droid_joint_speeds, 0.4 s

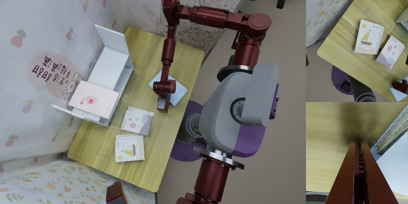R joints -13 87 -8 -104 -87 -84 -89, 228 -60 21, -31 -4 -95, 16 -99 -2, 0. L joints 79 -107 94 115 -21 64 -28, 276 417 423, 27 -2 -96, 62 -76 19, 92. Camera 243 190 1043, 8 -21 -97, -93 -36 0

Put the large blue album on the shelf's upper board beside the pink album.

[0.01, -0.11, -0.04, -0.19, -0.03, 0.04, 0.08, 1.00, 0.00, 0.00, 0.00, 0.00, 0.00, 0.00, 0.00, 0.00]
